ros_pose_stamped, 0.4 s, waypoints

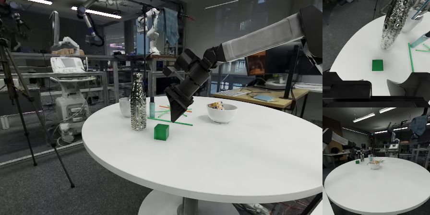R 488 243 100, 49 42 -77, 64 -77 -1, 74. Camera 6 623 300, 81 -52 -26, -54 -84 2
pose: {position: {x: 0.4880, y: 0.2430, z: 0.0998}, orientation: {x: -0.885, y: -0.317, z: -0.320, w: 0.122}}
gripper: {position: 0.0736}

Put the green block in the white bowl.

pose: {position: {x: 0.5279, y: 0.2673, z: 0.0919}, orientation: {x: -0.879, y: -0.319, z: -0.332, w: 0.126}}
gripper: {position: 0.0739}
